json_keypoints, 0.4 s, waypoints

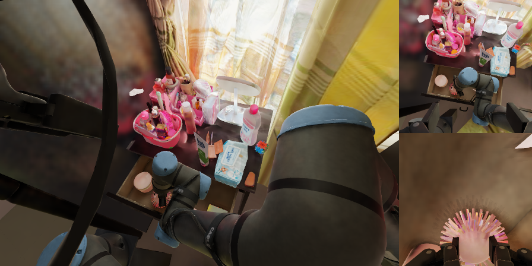R 250 291 -87, -9 25 -96, -95 -33 0, 38. L 174 211 512, 42 -1 -91, -2 -100 0, 88. Camera 57 11 696, 56 18 -81, 18 -98 -10
{"right": {"points": [260.8, 261.0, 28.7, 277.3, 300.6, -87.0, 222.3, 281.7, -86.8]}, "left": {"points": [123.0, 212.0, 620.7, 172.8, 157.0, 512.2, 175.0, 264.5, 511.9]}}

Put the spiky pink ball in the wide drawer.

{"right": {"points": [260.5, 259.5, 18.5, 286.7, 302.8, -96.7, 214.3, 279.0, -97.0]}, "left": {"points": [122.9, 212.1, 620.4, 172.6, 157.0, 511.8, 174.8, 264.5, 511.5]}}
